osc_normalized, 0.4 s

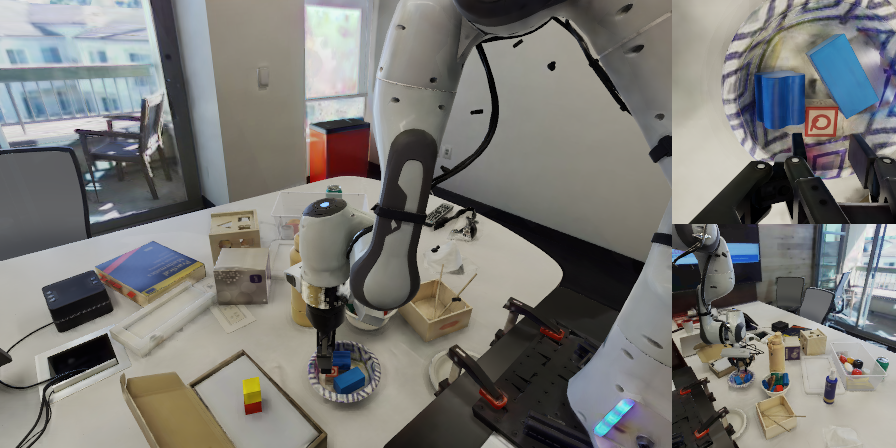R 420 194 60, -2 -1 -100, -74 68 1, 38. Camera 30 523 648, 66 -58 -47, -65 -76 2

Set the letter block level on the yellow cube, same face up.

[0.004, 0.004, 0.002, 0.000, 0.000, 0.000, 0.14]
